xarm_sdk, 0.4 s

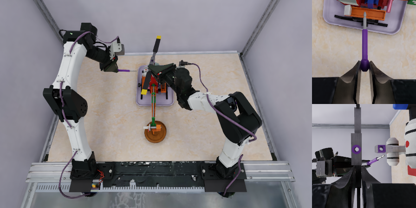R 434 20 239, 82 57 0, 0 0 -100, 10. L 447 195 218, 18 -64 -74, -98 -18 -9, 14. Camera -114 -18 855, 49 2 -87, 0 -100 -2
right.set_servo_cartesian([433.6, 20.2, 238.8, -90.2, -0.1, -55.4])
right.set_gripper_position(97)
left.set_servo_cartesian([447.1, 195.4, 217.7, -173.4, -41.5, -84.2])
left.set_gripper_position(138)

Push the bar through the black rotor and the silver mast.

right.set_gripper_position(0)
left.set_servo_cartesian([466.7, 166.6, 229.6, -146.4, -49.7, -119.6])
left.set_gripper_position(0)
